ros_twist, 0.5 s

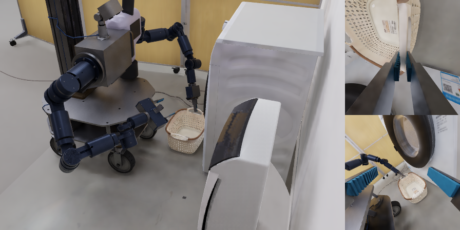R 382 -76 452, 34 93 -15, 76 -37 -53, 92. L 418 358 173, 31 -42 -85, 7 90 -42, 9. Camera 917 -1474 1426, -28 78 -56, 94 34 0

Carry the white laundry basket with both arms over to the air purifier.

right_twist: {linear: {x: 0.000, y: 0.000, z: 0.000}, angular: {x: 0.00, y: 0.00, z: 0.00}}
right_gripper: {position: 0.091}
left_twist: {linear: {x: -0.019, y: 0.003, z: 0.000}, angular: {x: 0.01, y: -0.01, z: 0.14}}
left_gripper: {position: 0.000}
